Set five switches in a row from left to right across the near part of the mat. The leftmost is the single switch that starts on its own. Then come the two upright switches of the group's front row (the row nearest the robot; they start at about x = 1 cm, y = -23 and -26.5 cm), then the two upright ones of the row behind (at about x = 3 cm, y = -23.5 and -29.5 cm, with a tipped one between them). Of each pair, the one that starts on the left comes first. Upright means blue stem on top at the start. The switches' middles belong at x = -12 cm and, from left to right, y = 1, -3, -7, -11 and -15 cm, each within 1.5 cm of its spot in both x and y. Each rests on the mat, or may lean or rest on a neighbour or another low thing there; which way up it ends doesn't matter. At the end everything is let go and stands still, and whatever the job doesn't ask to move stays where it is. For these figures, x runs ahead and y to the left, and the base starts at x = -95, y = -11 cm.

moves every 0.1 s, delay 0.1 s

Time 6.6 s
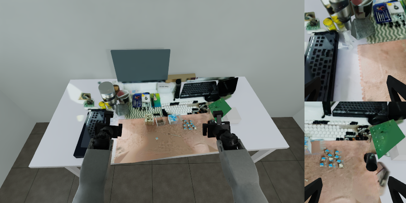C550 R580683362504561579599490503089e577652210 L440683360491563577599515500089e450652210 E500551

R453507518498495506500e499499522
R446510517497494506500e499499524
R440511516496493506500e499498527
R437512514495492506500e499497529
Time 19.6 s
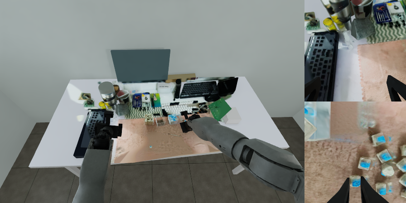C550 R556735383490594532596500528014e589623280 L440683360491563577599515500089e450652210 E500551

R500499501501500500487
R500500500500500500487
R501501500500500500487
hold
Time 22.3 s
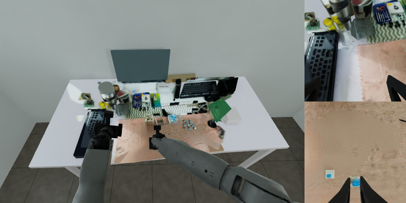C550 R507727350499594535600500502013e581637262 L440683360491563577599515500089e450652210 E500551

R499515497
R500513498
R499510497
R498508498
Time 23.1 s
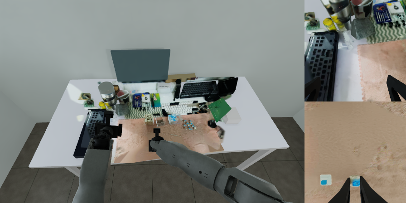C550 R506734350500594535600499502013e577638262 L440683360491563577599515500089e450652210 E500551

R497503495
R498502497
R499502498
R499501498
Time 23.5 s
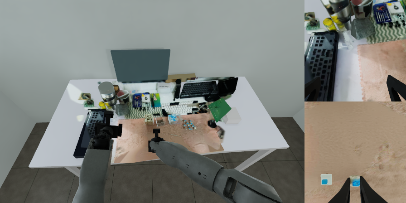C550 R506734349500594535600499502013e576639261 L440683360491563577599515500089e450652210 E500551

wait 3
R501500499500500500516
R502500500500500500516
R504500500500500500514
R505499500
R504492500
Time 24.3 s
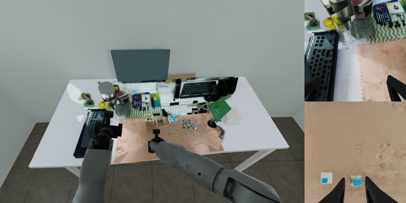C550 R505734349500594534600500502027e576639260 L440683360491563577599515500089e450652210 E500551

R502486500
R511474505500499500500
R519465509500497500500
R540471520501495500500
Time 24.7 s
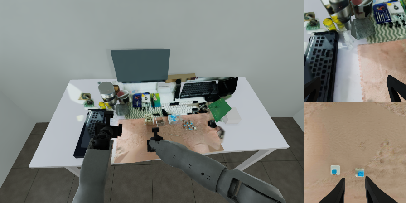C550 R505727348498594534600501505027e580638260 L440683360491563577599515500089e450652210 E500551

R558484528501494499500
R569492535501494498500
R571493536502494497500
R566493536502493498500
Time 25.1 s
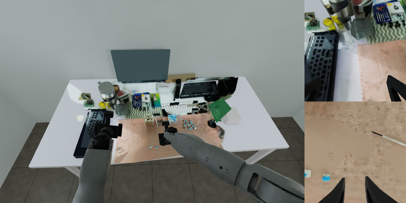C550 R523721357494594533599502514027e595633263 L440683360491563577599515500089e450652210 E500551

R564494533501493498500
R564495532500494498500
R566493534501494498500
R558494532501495498500
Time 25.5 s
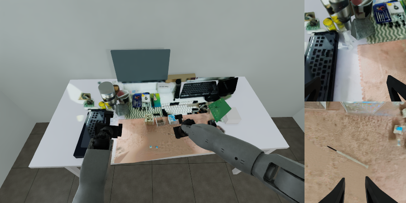C550 R544721367490594532597502525027e606626269 L440683360491563577599515500089e450652210 E500551

R551496529501496498500e517476518
R538501524501496499500e508480517
R530502523502497499500
R517506519
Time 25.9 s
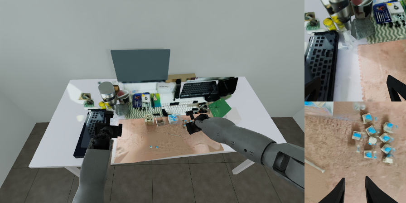C550 R563722375489594531595501531027e612618274 L440683360491563577599515500089e450652210 E500551

R505509514501499500500
R496510507
R494509506
R497507505
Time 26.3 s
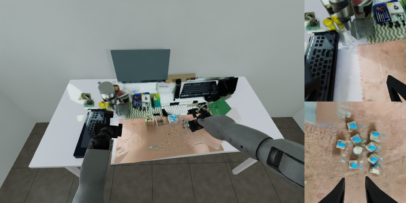C550 R566726380489594532595501532027e608618277 L440683360491563577599515500089e450652210 E500551

R499506504
R500504504
R500503504
R499501504
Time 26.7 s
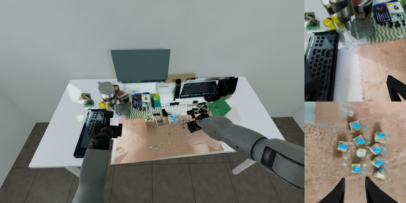C550 R565729380489594532595501532027e604618278 L440683360491563577599515500089e450652210 E500551

R499499503e500496505
R500497503e502495504
R501495505
R502496505
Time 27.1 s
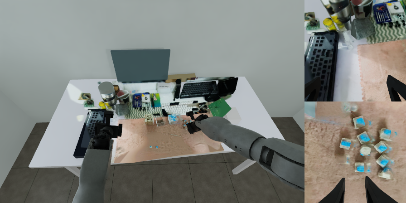C550 R564730379489594531594501533027e604618279 L440683360491563577599515500089e450652210 E500551

R502496505
R502497503
hold
hold
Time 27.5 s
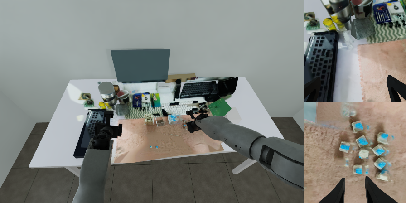C550 R564729380488594532594500533027e604618279 L440683360491563577599515500089e450652210 E500551

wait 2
R500505502
R500508504
R501506504
R496505503
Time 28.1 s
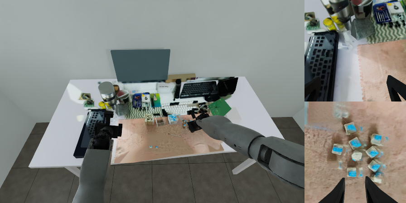C550 R566730382489594532595500532027e602618280 L440683360491563577599515500089e450652210 E500551

R495506502
R498507503
R499506502
R499505502
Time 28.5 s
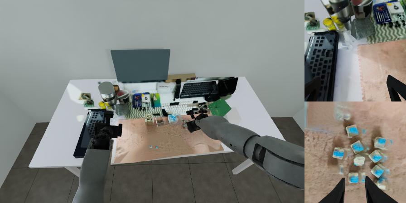C550 R565733383489594532595501532027e598619281 L440683360491563577599515500089e450652210 E500551

R498503502
R499502502
R498501501500499500472
R499501500500499499472
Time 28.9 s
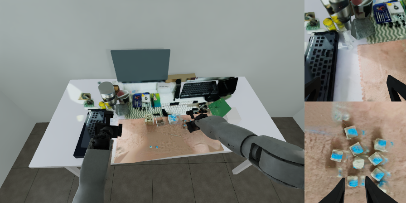C550 R565734384489594532595501532021e596619281 L440683360491563577599515500089e450652210 E500551

R499501500500500499485
R499501500500500500488
R499500499500500500488
R499500500500500500488
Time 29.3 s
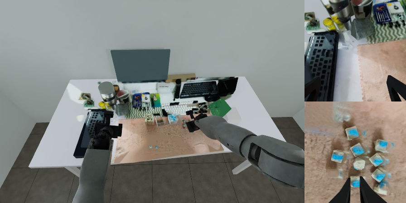C550 R565734384489594532595500533012e596619282 L440683360491563577599515500089e450652210 E500551

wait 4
R502500500
R505499499
R505492499
R503486500
R501474497500502500490
R498463495500505500490
R479470483501506501490
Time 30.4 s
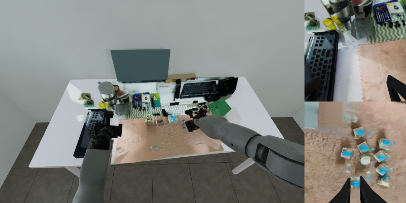C550 R562727382489594532595500532012e601618280 L440683360491563577599515500089e450652210 E500551

R464487470500507500490
R453506456498507501490
R441516449497505502490
R440514453498506502490
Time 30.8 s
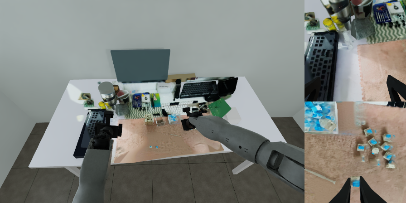C550 R552719375495593535598498520012e607620274 L440683360491563577599515500089e450652210 E500551

R443510458499507501490e482520486
R445506463500507502490e480518487
R447503467500506502490
R454506470499505501490
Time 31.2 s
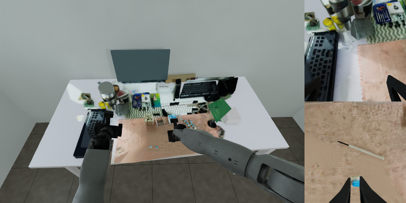C550 R532723360498594535599498510012e600628268 L440683360491563577599515500089e450652210 E500551

R460511469499505501490
R470512477499504501490
R477514481499503501490
R487515490
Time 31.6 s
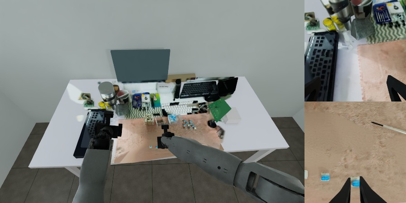C550 R518726351499594535600499504012e592633265 L440683360491563577599515500089e450652210 E500551

R494516495500502500490
R499514498
R500512499
R500510498
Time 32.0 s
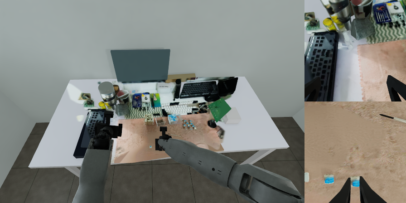C550 R516730350500594535600500501012e588635264 L440683360491563577599515500089e450652210 E500551

R500509497
R499507497
R499507498
R499505498
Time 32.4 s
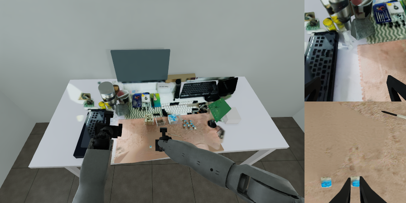C550 R516733350500594535600500501012e587635264 L440683360491563577599515500089e450652210 E500551

R499503498
R500501498
R500501498
hold
hold
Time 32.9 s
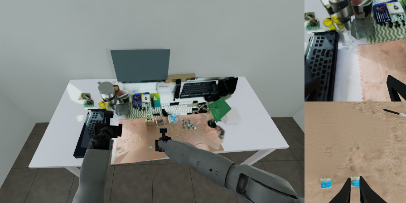C550 R516734350500594535600500501012e586635264 L440683360491563577599515500089e450652210 E500551

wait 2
R501500500500500500517
R502500500500500500517
R503500500500500500515
R503499500
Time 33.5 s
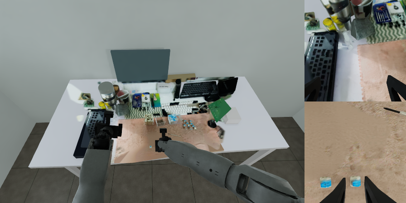C550 R516734350500594535600500501026e587636264 L440683360491563577599515500089e450652210 E500551

R502493500
R501487500
R506475504
R510466507
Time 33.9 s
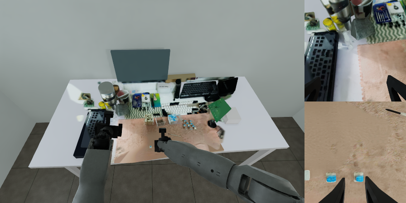C550 R515731348499594535600500502027e589635263 L440683360491563577599515500089e450652210 E500551

R525469523
R539477535
R550485545501500499500
R553489548
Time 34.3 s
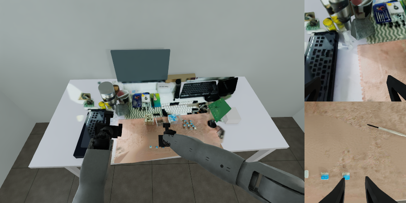C550 R523722354498594534600501504027e595632266 L440683360491563577599515500089e450652210 E500551

R551493546
R548493545
R545493542501500499500
R543492541
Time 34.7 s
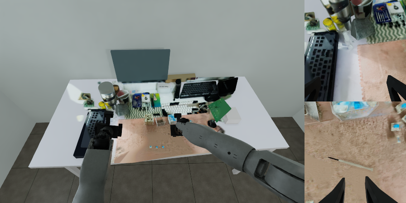C550 R540721370498594534600501504027e600626272 L440683360491563577599515500089e450652210 E500551

R537495536
R530499530
R520504522
R513507518500499500500
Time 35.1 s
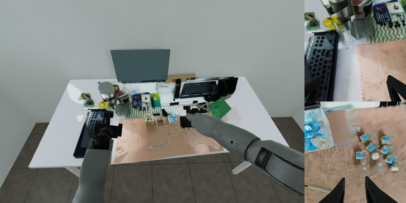C550 R556720384499594535600500503027e600621278 L440683360491563577599515500089e450652210 E500551

R501509513
R497509510
R496507508
R497505508
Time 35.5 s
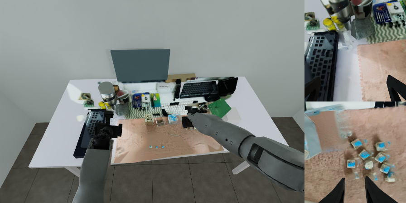C550 R558726386498594534600500504027e594621280 L440683360491563577599515500089e450652210 E500551

R498503507
R498502506
R498501505
R498501505
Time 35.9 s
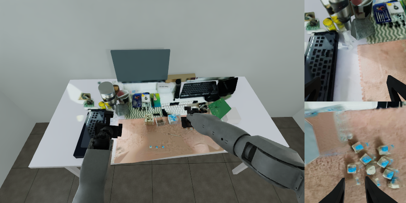C550 R558728387498594534600500504027e590621282 L440683360491563577599515500089e450652210 E500551

R498499504
R498497504
R499496504
R499497503
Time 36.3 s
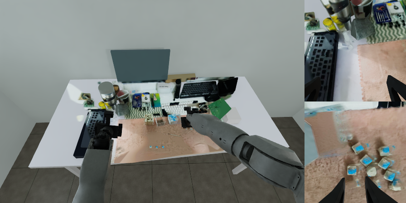C550 R558729388499594534600500504027e589621282 L440683360491563577599515500089e450652210 E500551

R499497503
R499497503
R499497503
R499498502
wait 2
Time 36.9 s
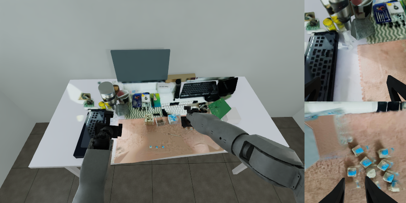C550 R558728389499594535600500504027e589620282 L440683360491563577599515500089e450652210 E500551

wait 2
R499505501
R497509502
R497507501
R494505501
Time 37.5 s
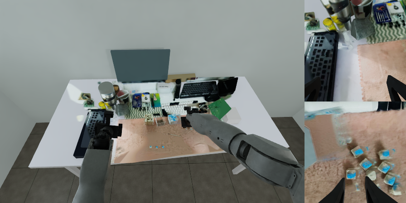C550 R558730389499594534600500504027e586621283 L440683360491563577599515500089e450652210 E500551

R497505502
R499507502
R499505501
R499504501
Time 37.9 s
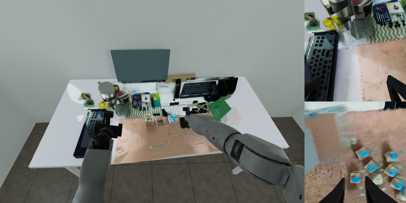C550 R556733389498594534600500504027e581621284 L440683360491563577599515500089e450652210 E500551

R499503502
R500503502
R499502501
R499501501500500499472
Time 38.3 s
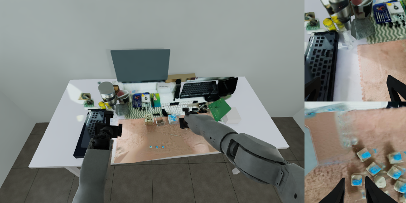C550 R556734389498594534600500504027e578621284 L440683360491563577599515500089e450652210 E500551

R501500501500500499472
R501500501500500500485
R501500500500500500487
R502500500500500500487
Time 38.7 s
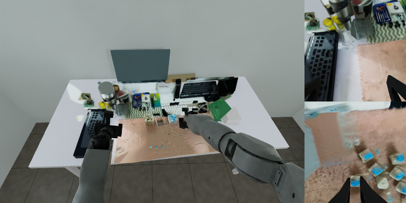C550 R555734390498594534600500504013e576621285 L440683360491563577599515500089e450652210 E500551

R502500500500500500487
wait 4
R502499500
R504499500
R503492500
R505487500
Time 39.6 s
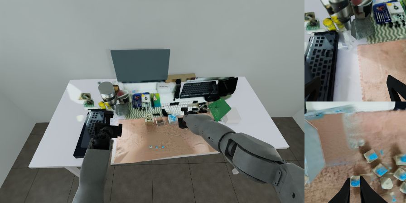C550 R554733390498594535600501505013e578621284 L440683360491563577599515500089e450652210 E500551

R503475494
R499465489
R484473471499501501490
R474488455
